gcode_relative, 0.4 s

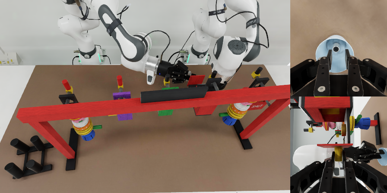R 505 202 267, 39 92 -1, 0 -1 -100, 19. L 498 343 92, 1 2 -100, 69 -72 0, 28. Camera 1047 -42 876, -58 3 -81, 3 100 2

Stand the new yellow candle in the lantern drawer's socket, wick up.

T1 G91 G1 X0.0 Y0.0 Z0.0 A0.0 B0.0 C0.0 S0.0
T2 G91 G1 X-17.4 Y12.5 Z10.7 A0.8 B0.5 C27.7 S41.6
